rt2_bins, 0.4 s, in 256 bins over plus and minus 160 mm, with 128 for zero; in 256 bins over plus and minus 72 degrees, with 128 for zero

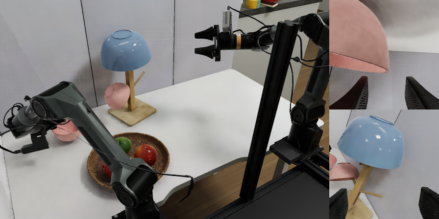R 393 -137 331, 57 82 -6, 75 -50 43, 69. L 531 425 77, 71 -43 -56, 40 90 -17, 35. Camera -439 485 733, 72 -41 -56, -50 -87 0

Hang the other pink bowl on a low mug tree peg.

0 128 128 128 128 128 128 77 128 126 122 128 128 128 180
